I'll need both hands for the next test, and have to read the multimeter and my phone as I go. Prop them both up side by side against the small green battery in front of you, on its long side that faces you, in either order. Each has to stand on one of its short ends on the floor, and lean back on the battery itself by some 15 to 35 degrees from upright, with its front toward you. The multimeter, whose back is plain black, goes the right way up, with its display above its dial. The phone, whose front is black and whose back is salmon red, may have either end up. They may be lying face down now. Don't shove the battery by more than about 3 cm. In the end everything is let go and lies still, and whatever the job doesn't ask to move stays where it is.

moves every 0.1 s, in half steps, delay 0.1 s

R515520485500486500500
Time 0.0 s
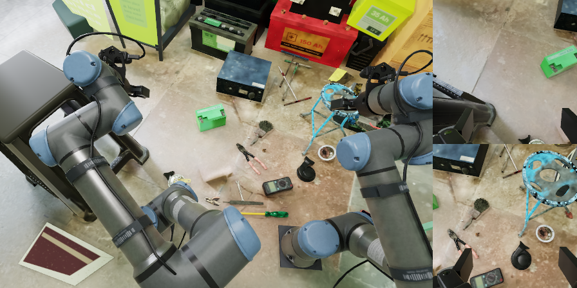C560 R608662379500586552600502495087 L429663390501586551600502495088

R529540471500470500500
R552572448500448500500
R563588437502436500500
R574602427502428498500
R574602427502426498500
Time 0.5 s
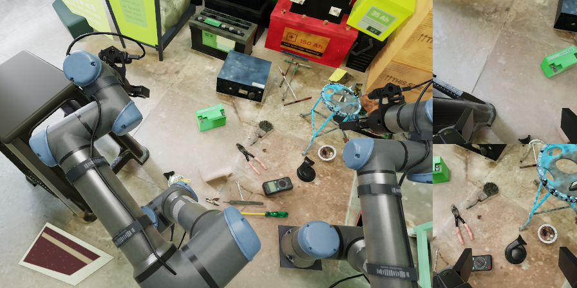C560 R618675370484585549596502528087 L429663390501586551600502495088

R574602427500426498500
R574602425500428500500
R574602425500428500500
R576600427500428500500
R576600427500426500500
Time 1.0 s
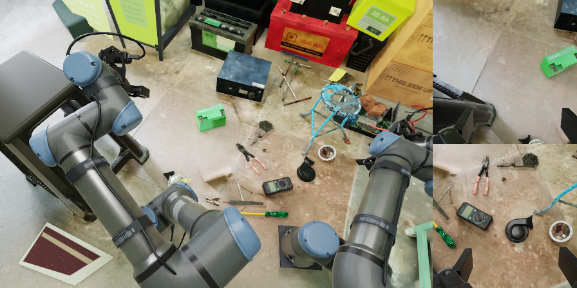C560 R634698353460585533565501576087 L429663390501586551600502495088

R576600425502426500500
R576602423502426498500
R576602425502426498500
R576602425500426498500
R576600425500428500500
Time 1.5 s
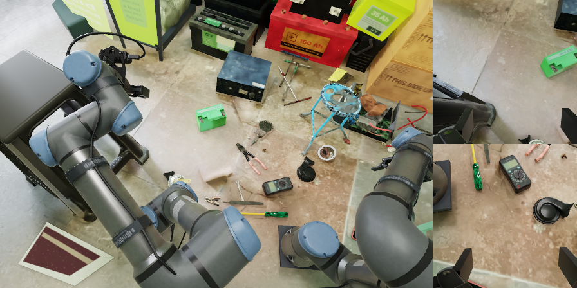C560 R651721336449586507513500599087 L429663390501586551600502495088

R578602426500428500500
R578602426500428500500
R575610429500426498500
R571614433500426498500
R557628445500430498500
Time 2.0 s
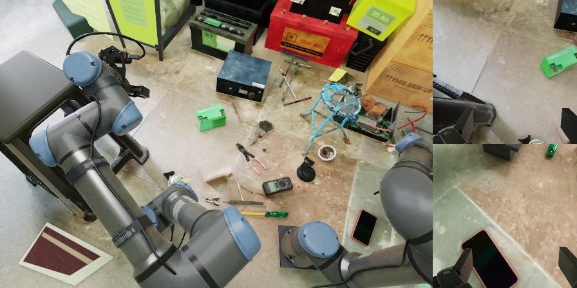C560 R670747318456586476452500588087 L429663390501586551600502495088

R546636454500432500500
R527636471500442500500
R517628483500448500500
R506602494500464500500
R502582498500470500500
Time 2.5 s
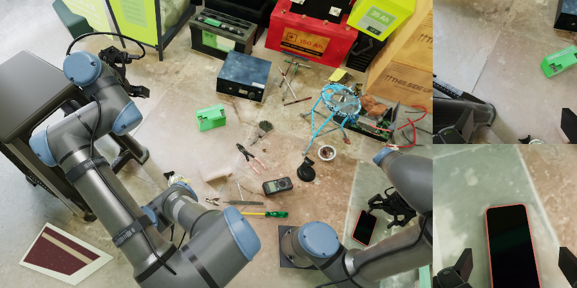C560 R676774312470587460421500561087 L429663390501586551600502495088

R500544500500486500500
R498520500500494500500
hold
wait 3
R500514500
R500526500
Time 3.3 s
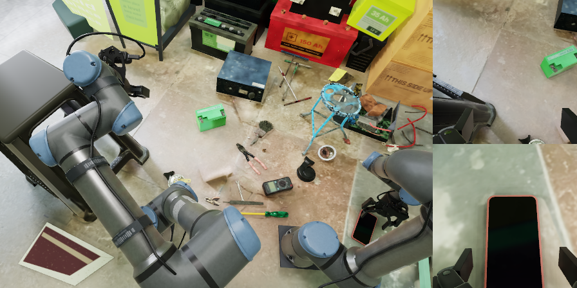C560 R676782312473587458415500553087 L429663390501586551600502495088

R500540500
R498542500
R498542500
R500538500
R500530500
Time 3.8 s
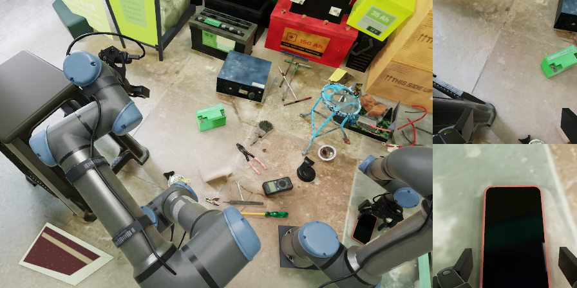C560 R676790312473587458415500553087 L429663390501586551600502495088

R500522500
R498514500
R498510500
R500506500500502500460
R500502500500502500460
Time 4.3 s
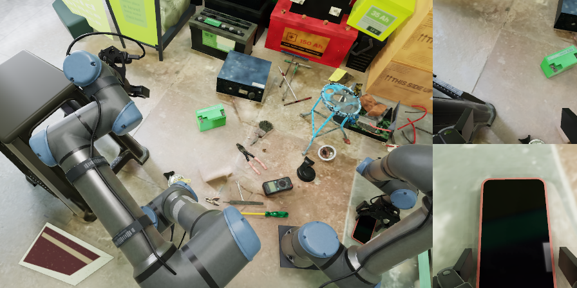C560 R676794312473587458416500554087 L429663390501586551600502495088

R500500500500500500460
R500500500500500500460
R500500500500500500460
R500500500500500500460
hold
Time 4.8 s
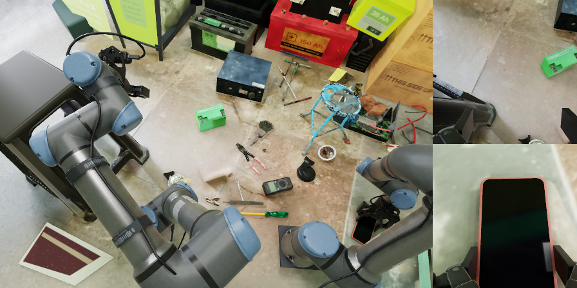C560 R676794312473587458416500554077 L429663390501586551600502495088

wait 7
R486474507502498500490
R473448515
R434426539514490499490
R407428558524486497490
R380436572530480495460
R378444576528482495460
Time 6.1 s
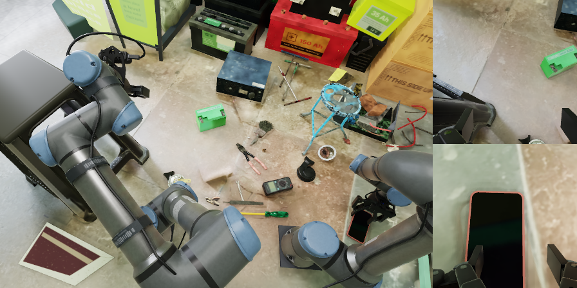C560 R663782319476590465412496548064 L429663390501586551600502495088

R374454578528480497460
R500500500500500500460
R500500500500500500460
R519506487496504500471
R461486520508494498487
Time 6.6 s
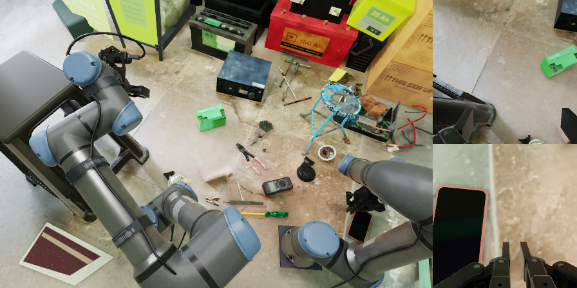C560 R652777326479594472410493542009 L429663390501586551600502495088

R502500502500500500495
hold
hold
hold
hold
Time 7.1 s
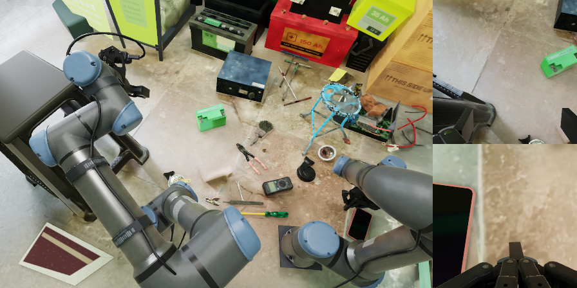C560 R649776327480594473409492540000 L429663390501586551600502495088

R521480489496504500540
R539460480492506500540
R570428463484510501540
R584414454480512503540
R597446449478514503540
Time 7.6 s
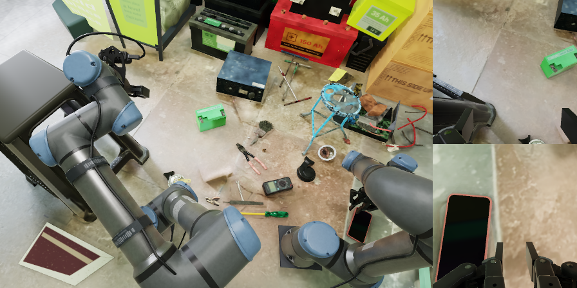C560 R657768323478592467411495545032 L429663390501586551600502495088

R595490448478514501540
R560560465484510501537
R529592483490506502524
R500600498496502502511
R498582498
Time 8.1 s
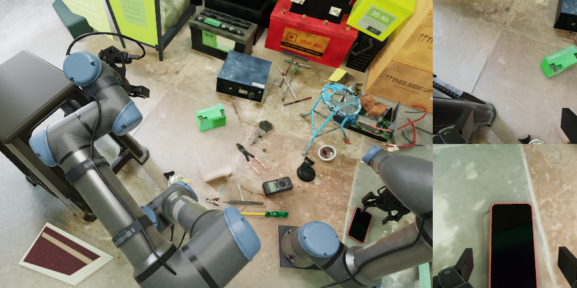C560 R672774315474587458415500552087 L429663390501586551600502495088

R498542500
R498520500
hold
hold
R500512500
R498526500
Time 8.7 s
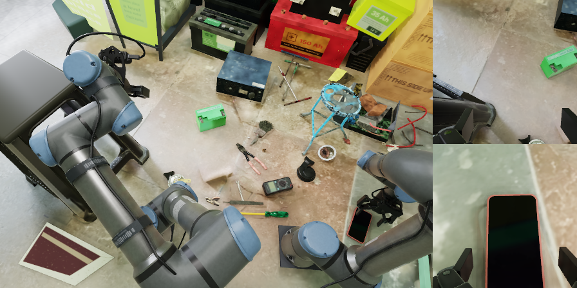C560 R672782315474587458415500553087 L429663390501586551600502495088

R498540500
R496544500
R498542500
R498538500
R498530500
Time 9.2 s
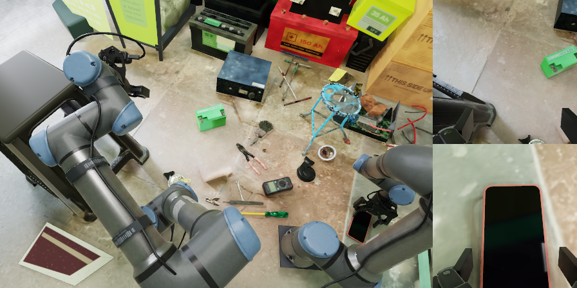C560 R671790315474587458415500553087 L429663390501586551600502495088

R498524498
R498516498
R500510500
R500506500500500500460
R500502500500500500460
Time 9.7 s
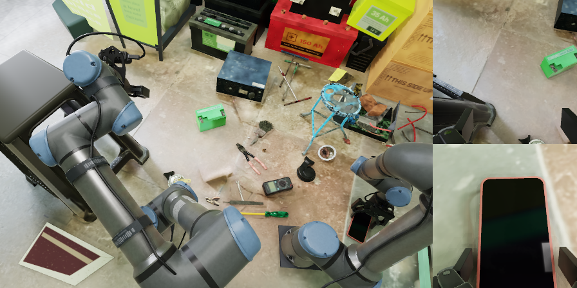C560 R671794315474587458415500553087 L429663390501586551600502495088

R500502500500500500460
R498498500500500500460
R498500500500500500460
R498500500500500500460
hold
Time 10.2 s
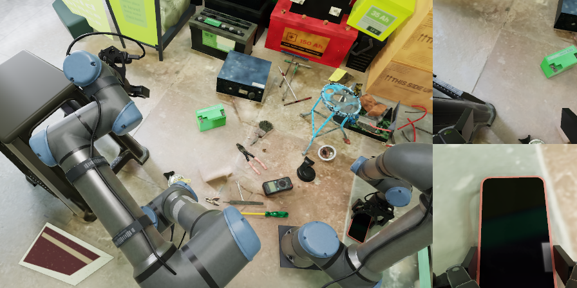C560 R671794315474587458415500553077 L429663390501586551600502495088

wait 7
R500492500
R500486500
R494456504
R490432508
R461402526506496498490
R434392541512492499490
R401400559522486497490
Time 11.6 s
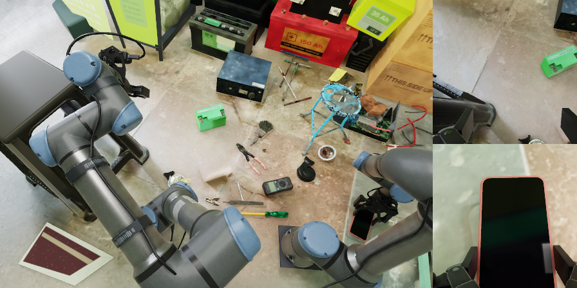C560 R667781317475587459414499551077 L429663390501586551600502495088

R391414565526484497490
R380436572528482497490
R378442576528482497490
R372454578526480497490
R372458578528480497490
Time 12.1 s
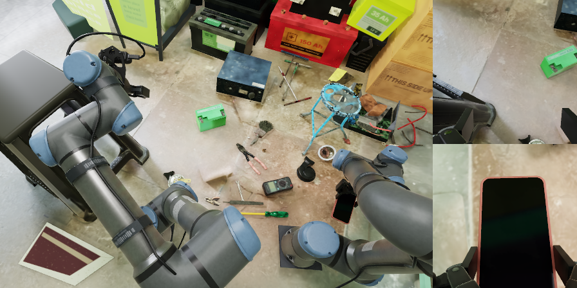C560 R641764333481595474408492539077 L429663390501586551600502495088

R370468580528482497490
R370470580528482497490
R368476580526482497490
R368478580528482497490
R368484580528482497490
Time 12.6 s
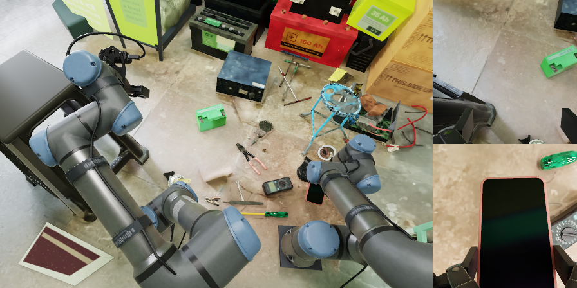C560 R612757351485599492403488523077 L429663390501586551600502495088

R368484582528482497490
R368488584526482497490
R368490584526484497490
R368496582526484497490
R368496582526482497490
